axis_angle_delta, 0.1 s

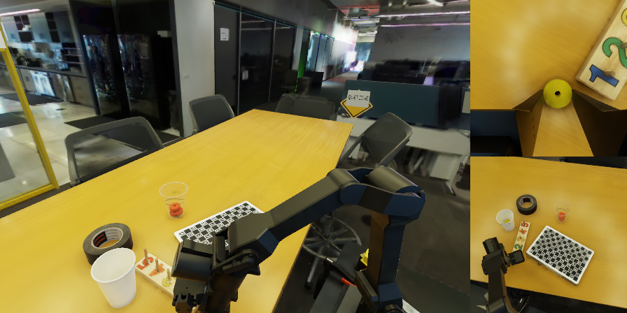R 270 279 17, 25 22 -94, 66 -75 0, 33. Camera 36 457 542, 60 -68 -42, -74 -67 3

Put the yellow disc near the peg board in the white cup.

position: 0.3 0.0 3.2; rotation: 0.68 -0.73 0.06 0.8; gripper: 2.1
